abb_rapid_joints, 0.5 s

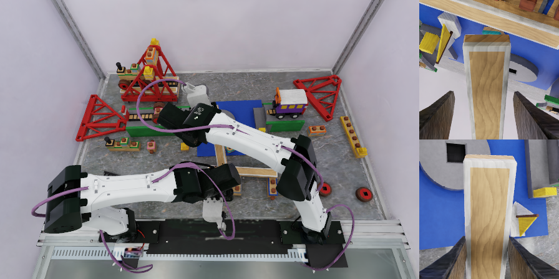R joints 61 121 117 -71 54 46, 312 13 205, 79 -25 -56, -5 -94 35, 31. L joints -75 83 59 -39 -16 108, 169 -10 134, 38 -33 -86, 6 94 -34, 45. Camera -110 4 850, 49 3 -87, 1 -100 -3
T_ROB_R: MoveAbsJ [61.0,120.6,117.1,-71.4,54.4,46.4], vmax, fine, tool0;
T_ROB_R: g_MoveTo 31.3;
T_ROB_L: MoveAbsJ [-74.6,83.3,58.9,-39.1,-16.5,108.3], vmax, fine, tool0;
T_ROB_L: g_MoveTo 44.5;

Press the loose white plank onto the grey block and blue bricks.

T_ROB_R: MoveAbsJ [61.0,120.2,117.3,-71.2,54.6,46.3], vmax, fine, tool0;
T_ROB_R: g_MoveTo 17.8;
T_ROB_L: MoveAbsJ [-77.5,78.9,63.0,-48.9,-18.1,105.3], vmax, fine, tool0;
T_ROB_L: g_MoveTo 45.3;
